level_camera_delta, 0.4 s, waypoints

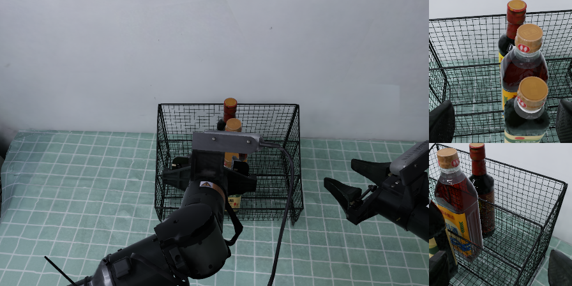R 234 474 291, -52 39 77, 83 1 56, 65. L -4 448 302, 7 56 83, 100 2 -9, 66. Camera 794, 0 79 61, 100 0 0

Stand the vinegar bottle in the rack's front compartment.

done
